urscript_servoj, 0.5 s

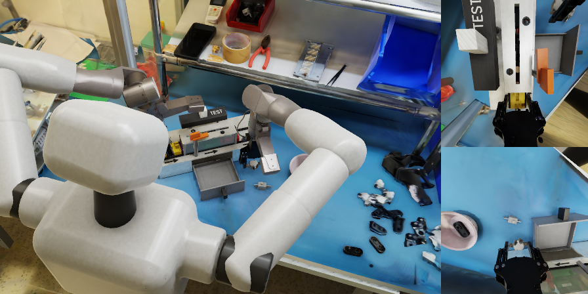R joints 100 26 -122 -73 -42 -66 26, 470 -148 50, -1 3 -100, -47 88 3, 52. L joints -115 33 129 -103 -111 51 3, 421 108 85, 11 -17 -98, -82 -57 0, 52. Camera -310 -292 1108, 60 19 -78, 31 -95 0
servoj([1.7522, 0.4463, -2.1315, -1.2820, -0.7327, -1.1504, 0.4578]) # right
rq_move(66) # right
servoj([-2.0108, 0.5675, 2.2441, -1.7899, -1.9308, 0.8988, 0.0585]) # left
rq_move(67) # left

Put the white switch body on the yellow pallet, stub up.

servoj([1.8177, 0.5812, -2.1833, -1.2818, -0.4992, -1.1074, 0.3155]) # right
rq_move(106) # right
rq_move(65) # left
